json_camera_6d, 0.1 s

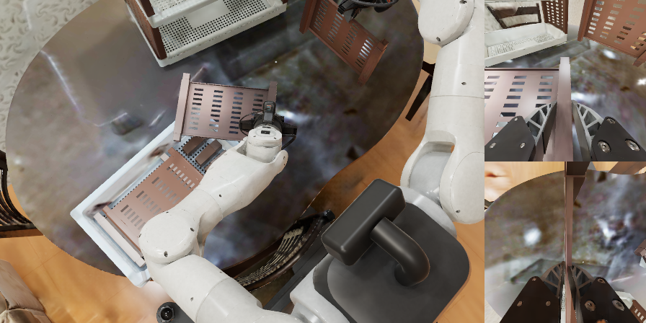R 287 -392 1187, -8 35 94, -75 60 -28, 3. L 75 -124 1207, 13 -44 89, 99 11 -8, 22. Camera 1209, 0 -37 -93
{"right": {"position": [0.287, -0.392, 1.187], "rotation": [0.657, 0.723, -0.214, -0.750, 0.598, -0.282], "gripper": 0.003}, "left": {"position": [0.075, -0.124, 1.207], "rotation": [0.065, -0.892, -0.447, 0.990, 0.114, -0.084], "gripper": 0.022}}

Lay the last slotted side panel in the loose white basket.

{"right": {"position": [0.287, -0.392, 1.187], "rotation": [0.657, 0.723, -0.214, -0.750, 0.598, -0.283], "gripper": 0.000}, "left": {"position": [-0.020, -0.097, 1.198], "rotation": [-0.165, -0.891, -0.424, 0.981, -0.192, 0.021], "gripper": 0.000}}
